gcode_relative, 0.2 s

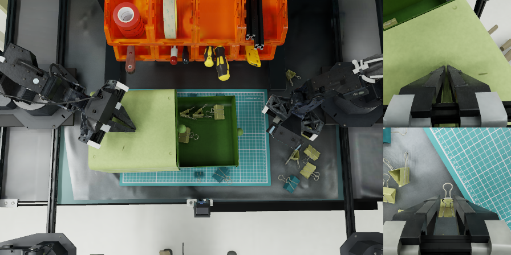R -119 -230 85, -29 14 -95, 53 85 -4, 15. L -138 164 237, -30 -68 -67, -91 40 0, 0. Camera -275 24 1008, 18 0 -98, -1 -100 0

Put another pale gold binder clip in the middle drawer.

T1 G91 G1 X1.1 Y31.3 Z46.2 A-0.4 B-1.1 C-9.6 S0.0
T2 G91 G1 X0.1 Y-0.6 Z0.0 A0.3 B0.3 C-0.1 S0.0
